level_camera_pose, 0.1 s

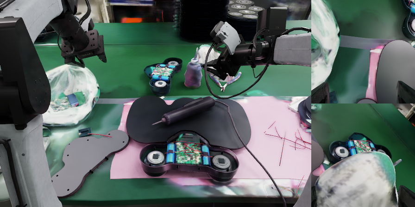R 163 330 606, -62 41 67, 54 -41 74, 79. L -198 327 594, 14 88 45, 98 -19 7, 67. Camera 541, -2 64 76, 100 3 0
R541582401438541567554459574079 L450582398514588545598481507067

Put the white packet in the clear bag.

R528576398426520564553459574064 L460580396524587543597474500068
